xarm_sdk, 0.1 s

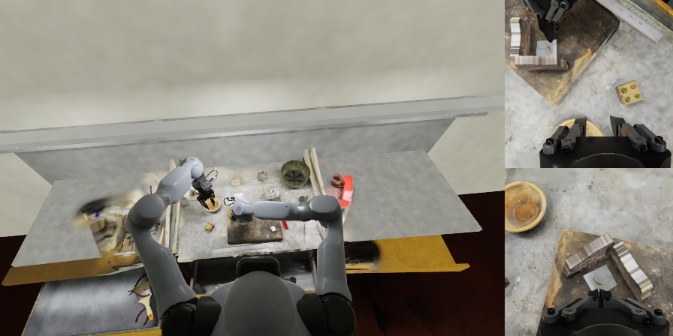R 527 78 49, 33 8 -94, 23 -97 0, 3. L 574 234 107, -15 -14 -98, -69 73 0, 34. Camera -89 4 1258, 63 0 -78, -3 -100 -2
right.set_servo_cartesian([527.3, 77.9, 49.1, -179.9, -20.0, 13.5])
right.set_gripper_position(24)
left.set_servo_cartesian([574.3, 234.2, 107.1, 180.0, -12.0, -136.5])
left.set_gripper_position(320)

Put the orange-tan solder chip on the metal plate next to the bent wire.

right.set_servo_cartesian([528.5, 78.2, 47.1, -179.8, -20.2, 13.3])
right.set_gripper_position(6)
left.set_servo_cartesian([574.3, 234.1, 107.3, 180.0, -12.0, -136.4])
left.set_gripper_position(325)
